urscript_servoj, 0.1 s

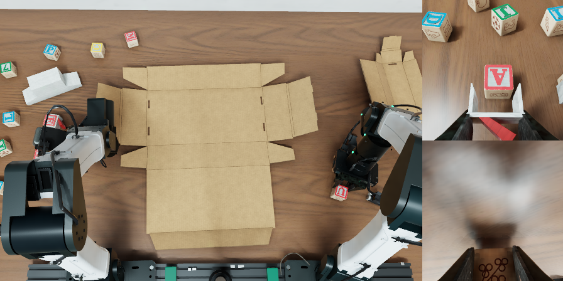R joints -17 112 62 -63 -2 2, 216 -313 22, -37 14 -92, -36 -93 0, 30. L joints 2 102 47 -24 -54 -78, 287 401 61, 6 81 -58, 100 -7 0, 36. Camera 40 41 903, 32 -2 -95, 0 -100 2
servoj([-0.2912, 1.9610, 1.0793, -1.1037, -0.0406, 0.0416]) # right
rq_move(174) # right
servoj([0.0291, 1.7802, 0.8121, -0.4116, -0.9427, -1.3572]) # left
rq_move(158) # left

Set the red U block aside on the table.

servoj([-0.2859, 1.9550, 1.0783, -1.0992, -0.0390, 0.0391]) # right
rq_move(205) # right
servoj([0.0287, 1.7759, 0.8119, -0.4110, -0.9456, -1.3473]) # left
rq_move(176) # left
